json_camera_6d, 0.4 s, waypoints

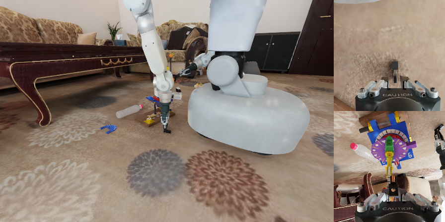R 71 -261 1062, -80 53 -29, 46 23 -86, 19. L -8 115 856, 1 91 42, -17 41 -90, 24. Camera 474, 0 -91 -41
{"right": {"position": [0.071, -0.261, 1.062], "rotation": [0.385, 0.819, 0.425, 0.458, 0.230, -0.859], "gripper": 0.019}, "left": {"position": [-0.008, 0.115, 0.856], "rotation": [0.986, 0.063, -0.155, -0.167, 0.413, -0.895], "gripper": 0.024}}

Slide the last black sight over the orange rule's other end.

{"right": {"position": [0.071, -0.261, 1.062], "rotation": [0.384, 0.820, 0.425, 0.459, 0.230, -0.858], "gripper": 0.000}, "left": {"position": [-0.008, 0.124, 0.859], "rotation": [0.987, 0.060, -0.152, -0.163, 0.411, -0.897], "gripper": 0.024}}
